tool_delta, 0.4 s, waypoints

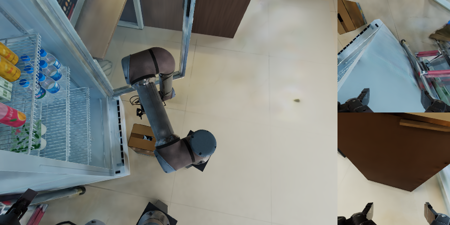R -169 1353 454, 0 92 -40, -100 -2 -5, 88. L -417 562 -82, -42 88 23, -50 -1 -87, 88. Camera 1630, 0 94 35, 100 0 0

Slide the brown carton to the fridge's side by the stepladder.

R466454706463533513500
